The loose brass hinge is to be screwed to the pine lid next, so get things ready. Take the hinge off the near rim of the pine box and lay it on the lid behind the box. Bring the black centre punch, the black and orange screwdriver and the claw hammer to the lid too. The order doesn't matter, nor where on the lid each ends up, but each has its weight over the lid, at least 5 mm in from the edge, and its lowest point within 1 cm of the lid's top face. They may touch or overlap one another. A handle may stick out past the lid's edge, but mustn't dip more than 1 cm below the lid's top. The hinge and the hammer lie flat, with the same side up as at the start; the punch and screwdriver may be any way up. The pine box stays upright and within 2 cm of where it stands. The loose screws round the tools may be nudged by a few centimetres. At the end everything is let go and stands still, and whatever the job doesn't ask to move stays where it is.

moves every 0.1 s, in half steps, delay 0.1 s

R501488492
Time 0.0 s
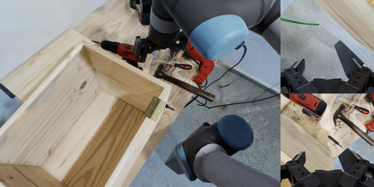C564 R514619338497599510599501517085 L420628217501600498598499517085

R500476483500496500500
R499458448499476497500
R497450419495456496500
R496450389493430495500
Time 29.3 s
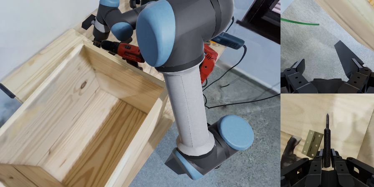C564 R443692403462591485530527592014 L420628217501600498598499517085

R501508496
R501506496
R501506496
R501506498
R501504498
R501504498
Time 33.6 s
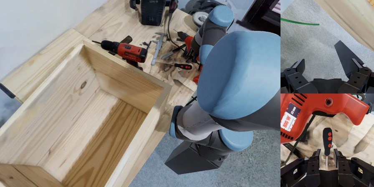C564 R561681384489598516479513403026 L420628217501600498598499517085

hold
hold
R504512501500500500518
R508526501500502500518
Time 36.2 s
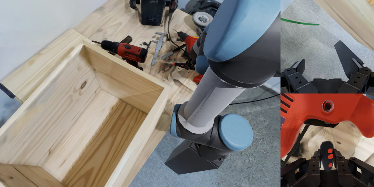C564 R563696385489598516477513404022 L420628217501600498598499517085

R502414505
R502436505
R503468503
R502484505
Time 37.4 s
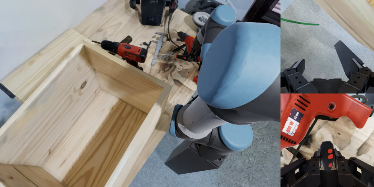C564 R561680387489598516477513404022 L420628217501600498598499517085

R386484540498502499490
R358486542496504500490
R354488540493504502490
R352492539493504502490
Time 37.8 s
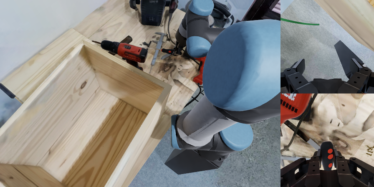C564 R541678394489598515475512404022 L420628217501600498598499517085

R352494539493502502490
R350494539493504502490
R351494537493504502490
R349494536493504502490
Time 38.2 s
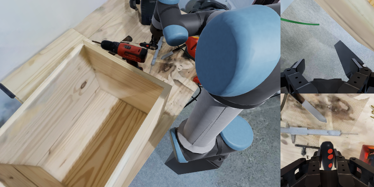C564 R510676402488599511472507404022 L420628217501600498598499517085

R351496537493504502490
R349504530493504502490
R348510523493504502490
R346522516493502502490
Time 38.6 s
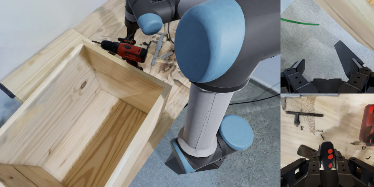C564 R483676408487599507470503405022 L420628217501600498598499517085

R346528516494502500490
R360548513
R374558509
R413568503
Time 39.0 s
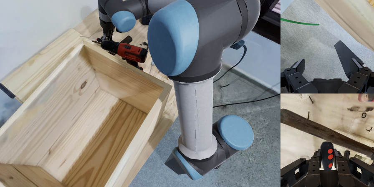C564 R460681411487599505469500405022 L420628217501600498598499517085

R441566499
R474554496
R486540497
R496520499
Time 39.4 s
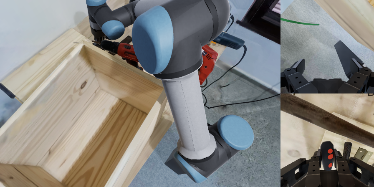C564 R450692411487599505469500405022 L420628217501600498598499517085

R499512497
R499506497
R499506497
R500506496
R500506496
R499504497
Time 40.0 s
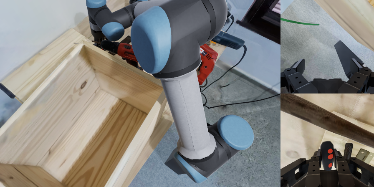C564 R449693411487599505469500405022 L420628217501600498598499517085

hold
hold
hold
hold
R500500500499500502514
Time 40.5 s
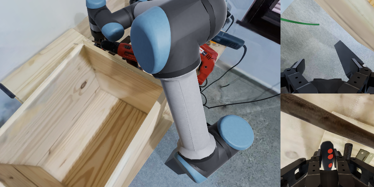C564 R449693411487599504469500405022 L420628217501600498598499517085

R500500500499500502512
R502500501500500500512
R502498501500500500506
R504478506
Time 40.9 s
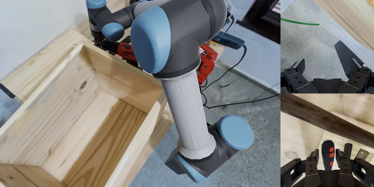C564 R449693411487599504469500405034 L420628217501600498598499517085

R505458508
R526418532
R543392551
R554394566
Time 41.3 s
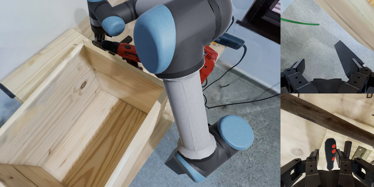C564 R452685413487599504469499405034 L420628217501600498598499517085

R554414566
R543446551
R531460537
R514480518
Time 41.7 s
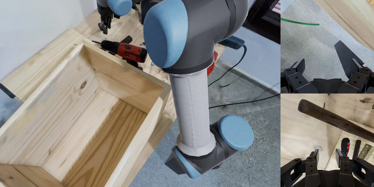C564 R460672423487599504469499405034 L420628217501600498598499517085

R506484511
R501490503
R501490503
R501492503
R501492503
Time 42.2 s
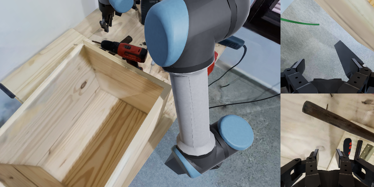C564 R462670425487599504469500405034 L420628217501600498598499517085

R501494503
R501496503
hold
hold
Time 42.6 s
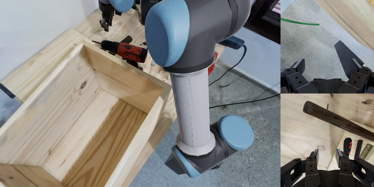C564 R462670425487599504469500405034 L420628217501600498598499517085

hold
hold
hold
hold
